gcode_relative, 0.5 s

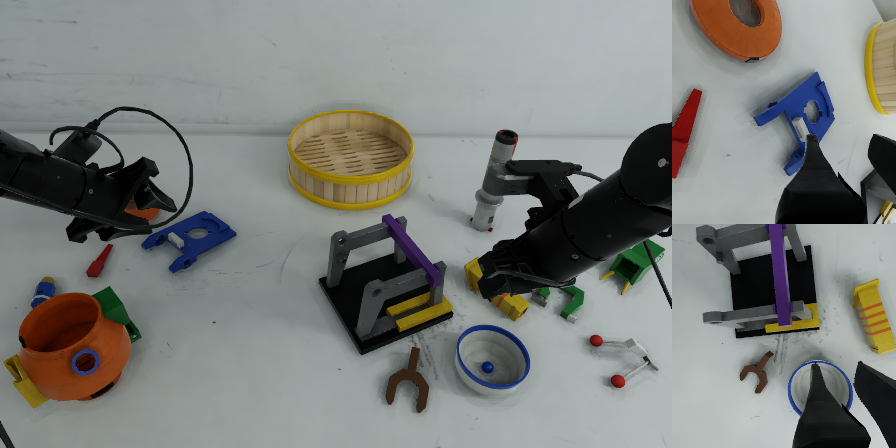R 361 -168 114, 29 31 -91, 34 -92 -21, 32. L 507 258 83, 50 -45 -74, 22 -76 61, 45. Camera 14 19 515, 74 -1 -67, 0 -100 1

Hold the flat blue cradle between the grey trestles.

T1 G91 G1 X0.0 Y0.0 Z0.0 A0.0 B0.0 C0.0 S32.4
T2 G91 G1 X-2.8 Y3.1 Z-0.6 A-8.8 B10.1 C14.0 S44.3
